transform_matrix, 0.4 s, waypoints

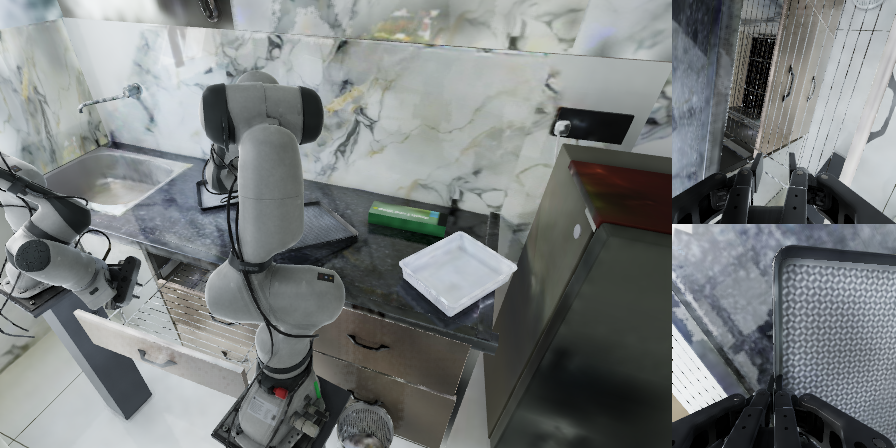R 392 -74 99, -2 0 -100, 90 -44 -2, 4. L 14 78 83, 51 15 -85, -79 -33 -52, 32. Camera -370 -802 896, 70 39 -60, 48 -87 -1
right matrix: 0.440 0.898 -0.020 0.392 0.898 -0.440 -0.003 -0.074 -0.011 -0.017 -1.000 0.099; gripper: 0.004
left matrix: 0.355 -0.786 0.506 0.014 -0.934 -0.327 0.148 0.078 0.049 -0.525 -0.850 0.083; gripper: 0.032

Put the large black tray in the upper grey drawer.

right matrix: 0.447 0.800 -0.401 0.382 0.895 -0.402 0.196 -0.076 -0.005 -0.446 -0.895 0.266; gripper: 0.000
left matrix: 0.547 -0.779 0.308 0.153 -0.836 -0.527 0.151 0.183 0.045 -0.340 -0.939 0.101
